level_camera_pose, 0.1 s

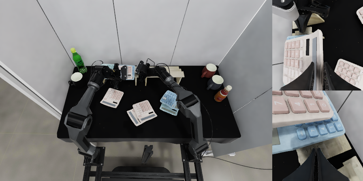R 6 853 634, -61 67 43, 40 -22 89, 0. L -93 766 535, 37 84 40, -3 44 -90, 13. Camera 985, -1 87 50, 100 1 0
R502713408439567543540478589000 L477691384537584540497544410013

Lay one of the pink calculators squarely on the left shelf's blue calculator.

R502717408441569541539480590000 L478692389541582541496546412000
